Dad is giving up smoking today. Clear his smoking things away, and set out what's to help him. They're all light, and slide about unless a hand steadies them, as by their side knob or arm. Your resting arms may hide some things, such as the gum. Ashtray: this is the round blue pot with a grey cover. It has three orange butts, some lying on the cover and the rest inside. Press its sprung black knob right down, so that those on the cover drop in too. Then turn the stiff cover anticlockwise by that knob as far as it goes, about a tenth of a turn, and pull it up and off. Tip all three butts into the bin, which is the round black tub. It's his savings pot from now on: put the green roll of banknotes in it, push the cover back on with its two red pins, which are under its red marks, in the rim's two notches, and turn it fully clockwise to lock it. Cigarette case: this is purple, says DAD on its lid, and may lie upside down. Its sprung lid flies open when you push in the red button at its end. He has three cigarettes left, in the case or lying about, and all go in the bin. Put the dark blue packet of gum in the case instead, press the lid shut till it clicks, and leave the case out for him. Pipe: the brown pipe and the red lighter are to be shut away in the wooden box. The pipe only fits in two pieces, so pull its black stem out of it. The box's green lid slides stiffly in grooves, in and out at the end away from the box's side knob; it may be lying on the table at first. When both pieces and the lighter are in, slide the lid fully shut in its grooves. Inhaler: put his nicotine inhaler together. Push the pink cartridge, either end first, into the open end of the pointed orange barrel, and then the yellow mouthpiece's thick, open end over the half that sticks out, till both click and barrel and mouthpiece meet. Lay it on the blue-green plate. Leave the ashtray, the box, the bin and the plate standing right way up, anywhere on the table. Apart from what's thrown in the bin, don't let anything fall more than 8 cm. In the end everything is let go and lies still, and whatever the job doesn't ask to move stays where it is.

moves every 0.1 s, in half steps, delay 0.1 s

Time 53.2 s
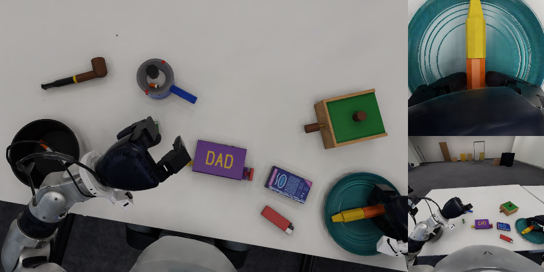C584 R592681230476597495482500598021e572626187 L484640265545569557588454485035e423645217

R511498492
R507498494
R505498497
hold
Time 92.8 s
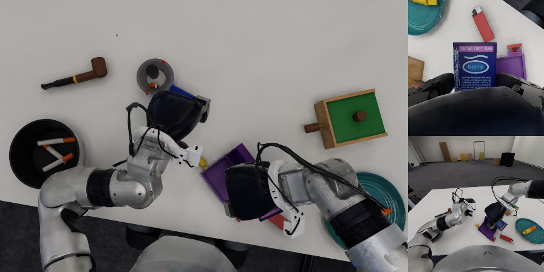C584 R523653241535593495416530455049e553595219 L492657271526595482552502585048e441638241

R431526492500484502490 L431482531494476483505
R439544492500486502490 L459486521496486489505
R448556495500488502490 L484492510497494495505
R458556496502490502490 L496500501498500498505
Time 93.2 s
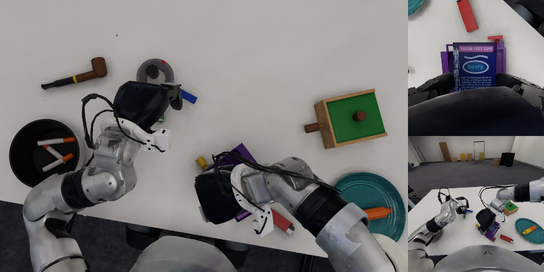C584 R512659240536593499421530447049e547598225 L483654275536592483542500591048e435639237

R472552502504490499490e489546525 L498502498498500500505
R483546506504494501490e496544519 L498502498498500500505
R487540507502494502490 L496504499498500500505
R492530510504496501490 L498502498498500500505
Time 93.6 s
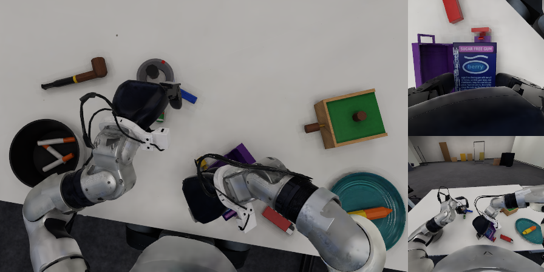C584 R508669239537593501423531444049e544605229 L483654275537591483542500591048e434639237

R498524509 L498502498498500500505
R504518507 L498502498498500500505
R506516507 L498502500500500500505
R505514505 L500500500500500500505
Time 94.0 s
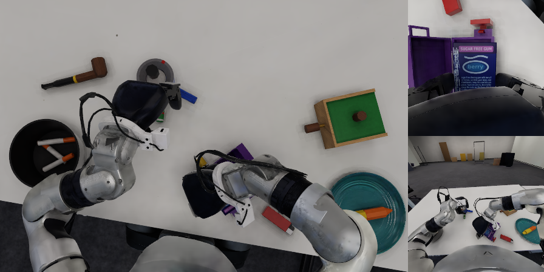C584 R508673241537593503424532444049e543608231 L483654275537591482542501591048e434639237

R507514503 L500500500500500500505
R507514503498496500490 L500500500500500500505
R504512501 L500500500500500500505
R502508500 L500500500500500500505
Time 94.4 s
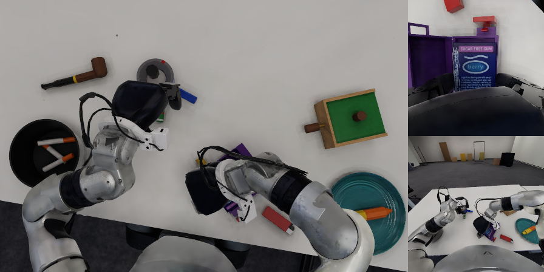C584 R509675243537593503424532443049e543610231 L482654275537591482542501591048e434639237

R500504498 L500500500500500500505
R499502496 L500500500500500500505
R497502495 L500500500500500500505
R497502495 L500500500500500500505
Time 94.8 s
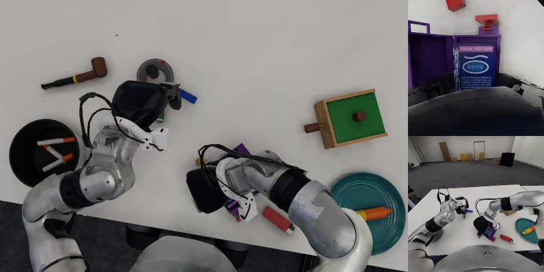C584 R510676243537593503425532443049e543610231 L482654275537591482542501591048e434639237

R497502495 L500500500500500500505
R497500496 L500500500500500500505
R497500496 L500500500500500500505
L500500500500500500505
L500500500500500500505
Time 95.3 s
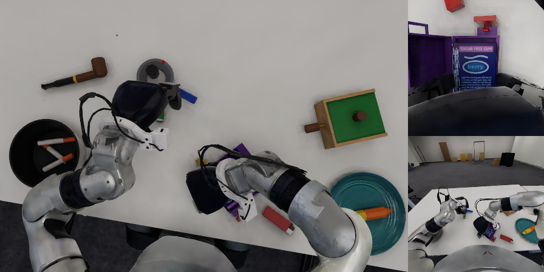C584 R509676242537593503425531442049e543611231 L482654275537591482542501591048e434639237

L500500500500500500505
L500500500500500500505
L500500500500500500505
R505504503
R507510505498502500490
R508510507
R508512507
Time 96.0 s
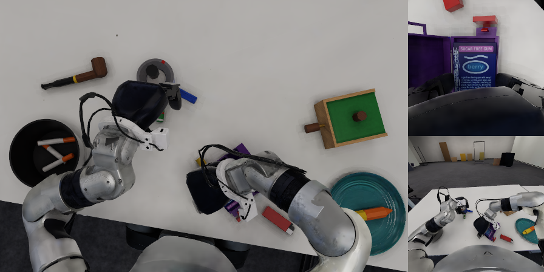C584 R510677243536593502424531442049e543611231 L482654275537591482542501591048e434639237

R505514503498502498490
R504514501
R502508502
R502504500
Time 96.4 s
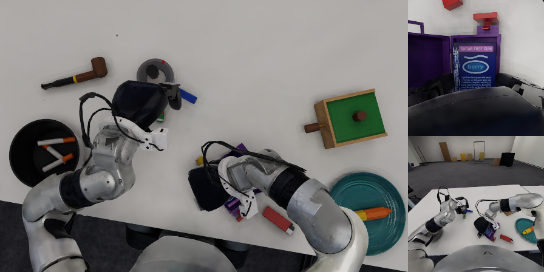C584 R510679243536593501424530443049e543613232 L482654275537591482542501591048e434639237

hold
hold
R502502498498498498520 L500500500500500500489
R502502500498498498520 L500500500500500500489
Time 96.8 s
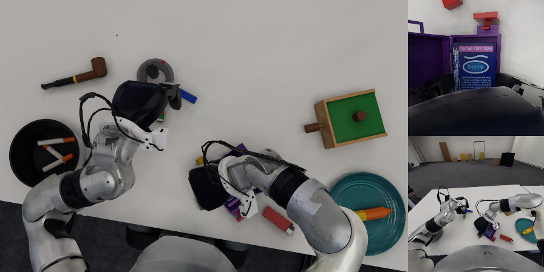C584 R510679243536593501424530443049e543613232 L482654275537591482542501591048e434639237

R500502500500500498517 L500500500500500500493
R500502498500500500511
R500502498500500500509
R500502498500500500508
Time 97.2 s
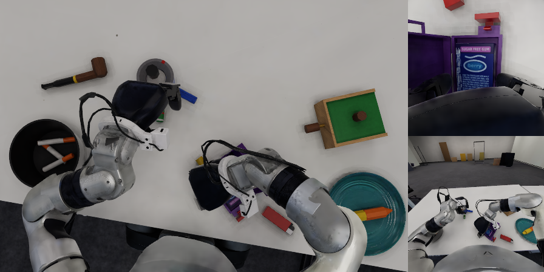C584 R510679243537593501424530443056e542613232 L482654275537591482542501591043e434639237

R500502498500500500507
R500502500500500500506
R500502500498500500506
R500502500498500500506
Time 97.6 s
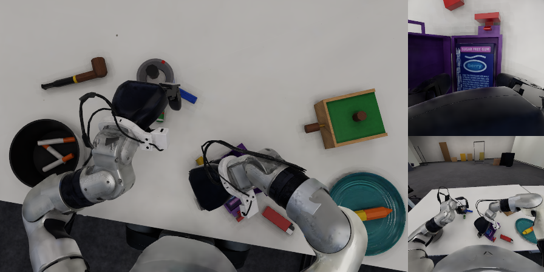C584 R510679243537593501424530443057e543613232 L482654275537591482542501591043e434639237

R488476490500500500506
R475450481500500500506
R471424478499506504506
R474414483502510508505
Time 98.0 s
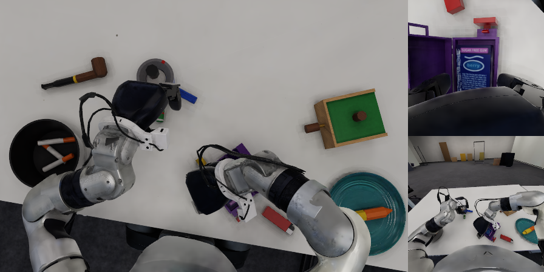C584 R509674242538593502425532442059e543609231 L482654275537591482542501591043e434639237

R481426486502512510505
R488426492502514512505
R498420498502516512505
R503412504505518513500
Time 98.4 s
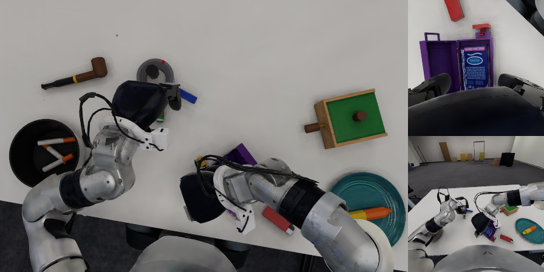C584 R507661240534594501420530449059e546601227 L482654275537591482542501591043e434639237

R509416504503524516500
R514420507504530518500e540476455
R517444513504538518500e542490458
R517464515502540518500
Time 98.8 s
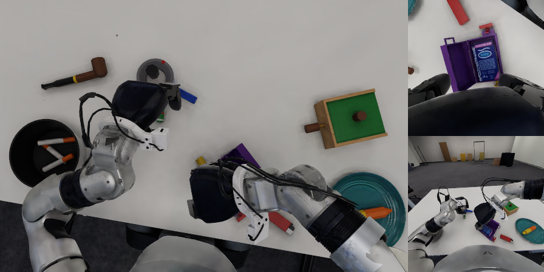C584 R510648242527596500410525464060e551594220 L482654275537591482542501591043e434639237

R517482515502542518500
R522490516499544516500
R522494516497546513500
R520494518494548511500
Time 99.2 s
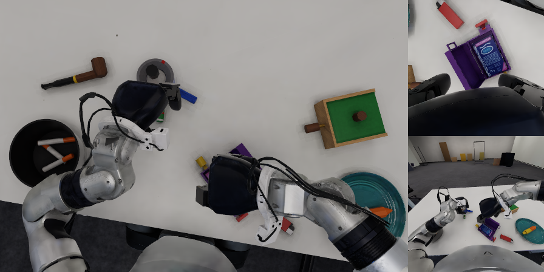C584 R514645245518598495402517488060e557595214 L482654275537591482542501591043e434639237

R520496518490548512500
R520494518490546512500
R520494516488546511500
R520494516486546509500
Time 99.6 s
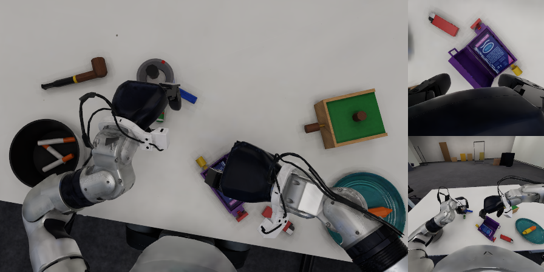C584 R518646247510598486402512514060e560595211 L482654275537591482542501591043e434639237

R520494516482546510500
R520492518482544510500
R523490520482544510500
R523490520480544510500e509510496
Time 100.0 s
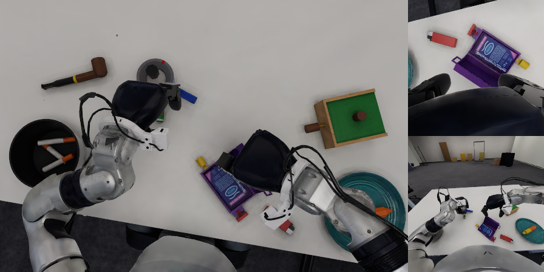C584 R522646249501596473408512538060e561596209 L482654275537591482542501591043e434639237

R523492520478542511500e508512498
R519490521478542511500
R517498523478540511500
R519514521476540511500
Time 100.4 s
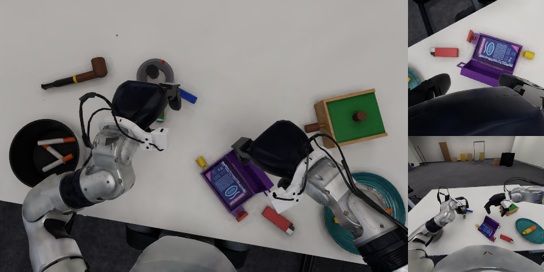C584 R526646252489591460420515558060e562598210 L482654275537591482542501591043e434639237

R521540520476536511500
R518550519478532511500
R514544518483526508500
R510532516489520506500
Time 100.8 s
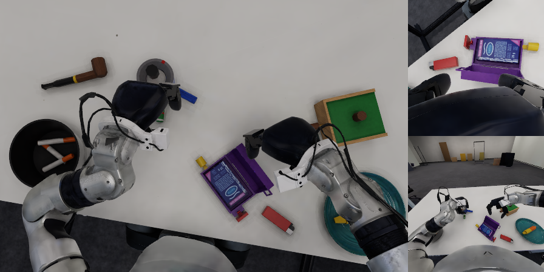C584 R529655253476582449432523569060e562602213 L482654275537591482542501591043e434639237

R510526516493516506500
R507524515495512505500
R505516513499510504500
R502510512499508504500
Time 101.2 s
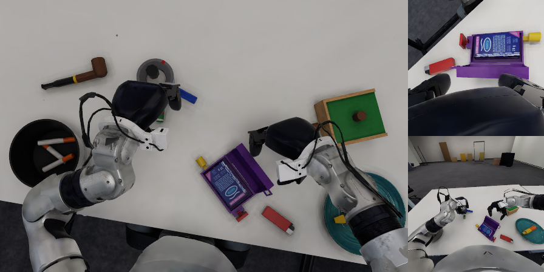C584 R531661254470578445438527573060e561606215 L482654275537591482542501591043e434639237

R502508512499508504500
R504508511499508504500
R504508511499508504500
R502508512501506504500
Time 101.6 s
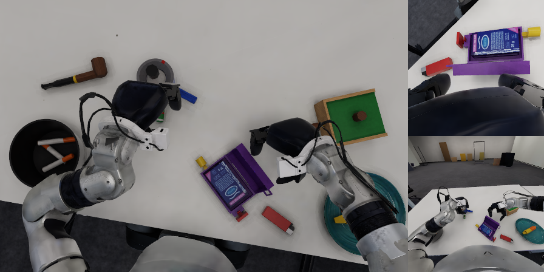C584 R531665255466576444440529575060e561608217 L482654275537591482542501591043e434639237

R500502510501504504500
R500496510
R500492508
R499492506
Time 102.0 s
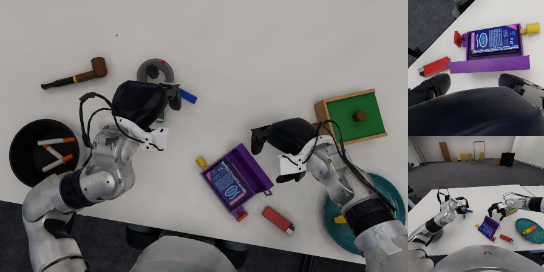C584 R532666255465575444442529576060e561609217 L482654275537591482542501591043e434639237

R499492506
R499492506
R499494506
R499494506
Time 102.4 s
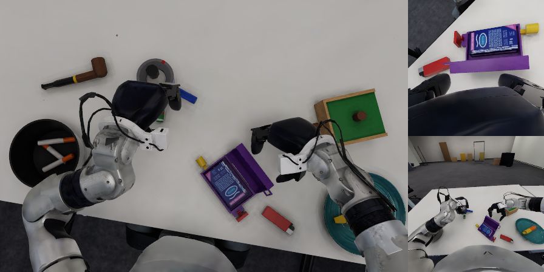C584 R531666255464575444441529576060e561609217 L482654275537591482542501591043e434639237

R499496504
R498496502
hold
hold
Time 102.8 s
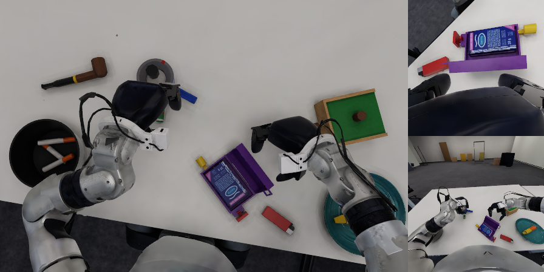C584 R531665256464575445441528576060e561609217 L482654275537591482542501591043e434639237

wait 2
R500500500502500500460
R502500500500500500460
R502500502500500500460
R502500502500502500463
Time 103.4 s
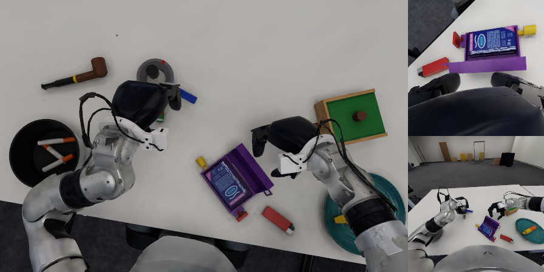C584 R531665256464575445441527576033e561609217 L482654275537591482542501591043e434639237

R502502500500502500475
R500502500500500500487
hold
hold
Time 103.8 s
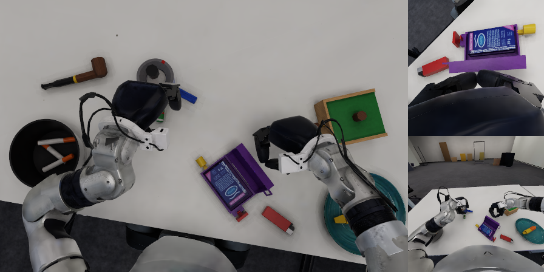C584 R531665256463575445442527577000e561609217 L482654275537591482542501591043e434639237

hold
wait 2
R500520498
R500540500
R502554500
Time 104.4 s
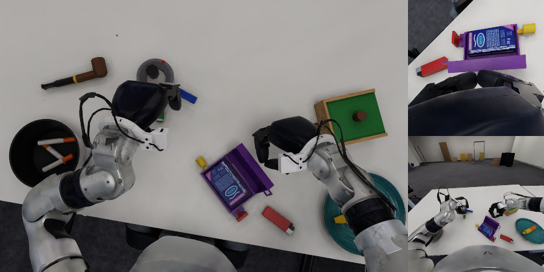C584 R531667256463575445442527577000e561610218 L482654275537591482542501591043e434639237

R505556503
R505534503
R504514501
R497492495
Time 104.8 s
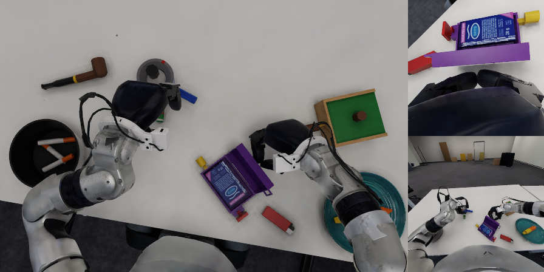C584 R531675256462575445442527577000e560615220 L482654275537591482542501591043e434639237

R487482486
R479470478
R476464474
R460472465
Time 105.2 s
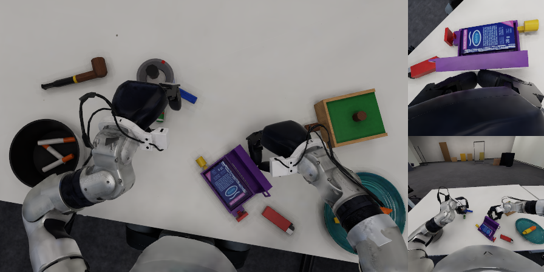C584 R529671254464576446441526576000e560612219 L482654275537591482542501591043e434639237

R448482456
R440502447
R440516447
R445534450
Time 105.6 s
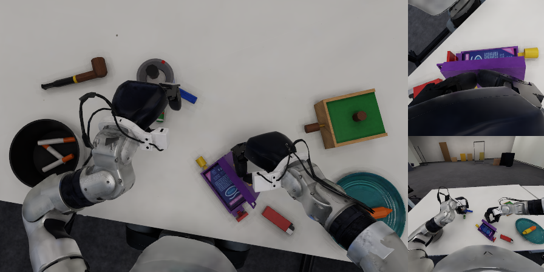C584 R519668248463576446441526577000e560607218 L482654275537591482542501591043e434639237

R450544455e488532523
R462548465e492540520
R473544477
R483534489
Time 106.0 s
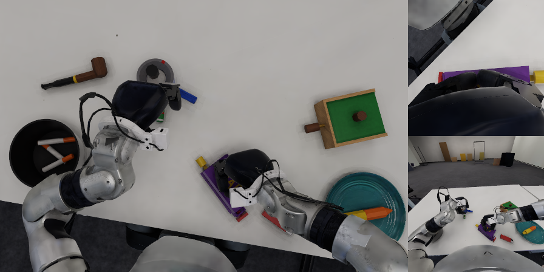C584 R511676241462574445442528577000e558612221 L482654275537591482542501591043e434639237

R492530493
R497518496
R502512498
R505482495
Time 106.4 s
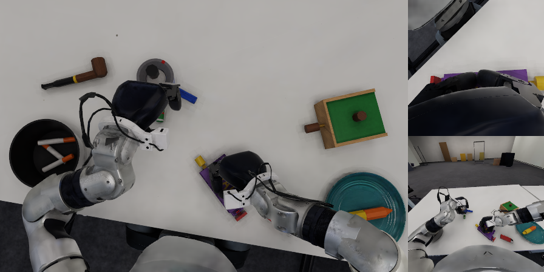C584 R509678240461575446442526577000e557614222 L482654275537591482542501591043e434639237

R505452493
R528426486
R545418478
R550446477
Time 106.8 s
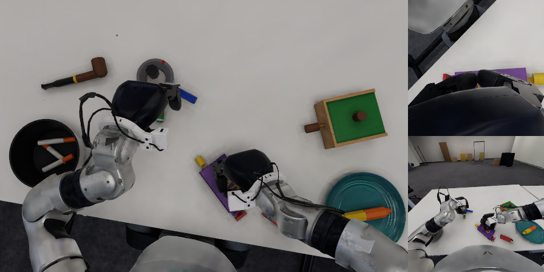C584 R513669241463577448443526578000e559608219 L482654275537591482542501591043e434639237

R538478476496496499500
R528496480496494499500
R526496488
R520498490
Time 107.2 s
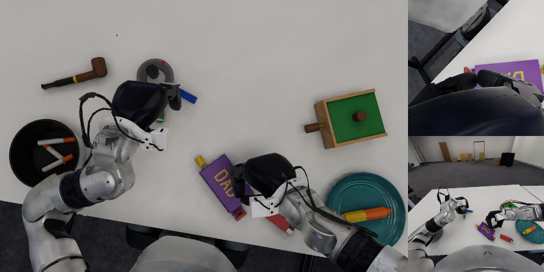C584 R519664239462575446443527578000e564604210 L482654275537591482542501591043e434639237

R519498494
R519498492
R519498492
R519498492
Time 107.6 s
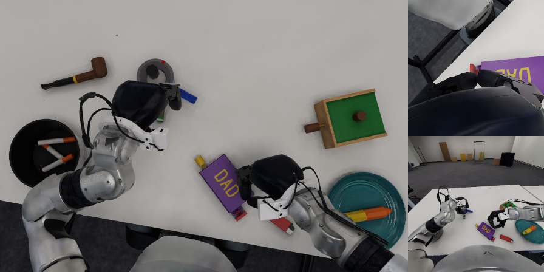C584 R522663238462575446443527577000e565604208 L482654275537591482542501591043e434639237

R513500495
R507502496
R504502497
R501502496
